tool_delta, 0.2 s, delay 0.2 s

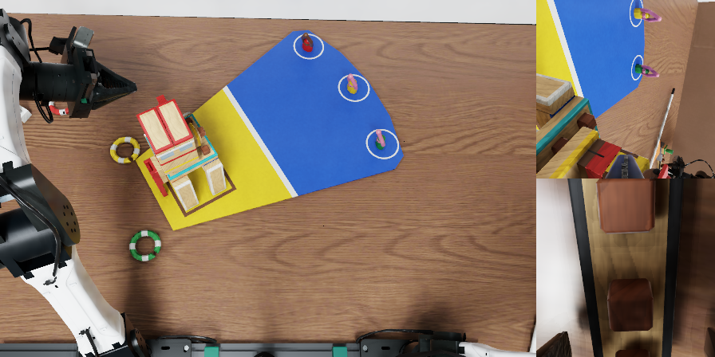R 664 871 -58, -1 100 -1, 96 1 27, 60. L -209 654 408, 83 50 26, 48 -87 14, 0. Camera 893, 3 93 36, 100 -3 0

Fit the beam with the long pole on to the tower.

R500499501500500500459 L500500500500500500500
